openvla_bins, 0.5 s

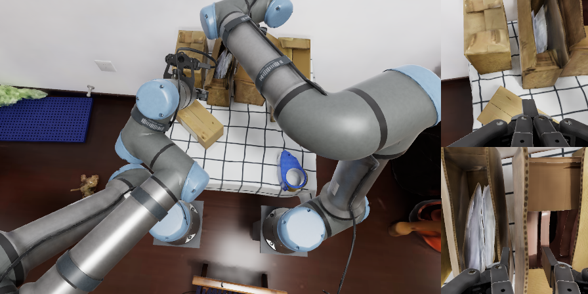R 84 -361 922, 0 32 95, 97 21 -7, 36. L -87 -173 793, 13 -27 95, 98 21 -7, 1. Camera 966, 0 -32 -95

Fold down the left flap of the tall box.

159 142 146 128 130 129 104 128 128 128 128 128 128 0
